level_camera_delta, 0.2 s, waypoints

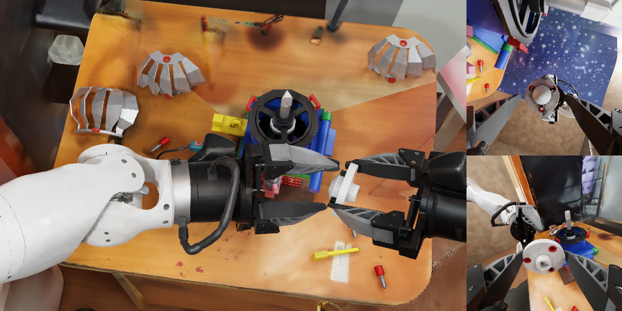R 140 738 265, -90 31 32, 40 28 87, 68. L 105 736 267, 99 8 9, 5 -96 28, 81. Camera 924, 0 92 39, 100 0 0

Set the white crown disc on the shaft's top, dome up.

R501500500500500500459 L508502500500500500501
